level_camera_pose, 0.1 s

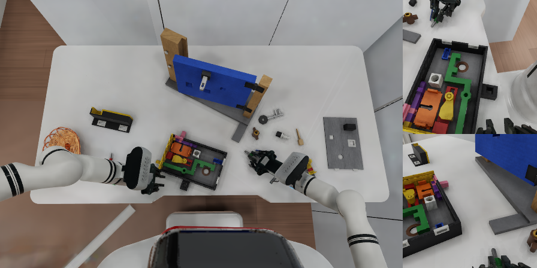R 184 846 145, -58 64 50, 67 2 74, 12. L -121 793 59, 49 87 -4, -8 0 -100, 19. Camera 872, 1 97 25, 100 -1 0
R546711286442564550567502574012 L470698265549587496492500400019

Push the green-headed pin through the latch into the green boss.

R544706285444567549569505572000 L470698265549587496492500400018
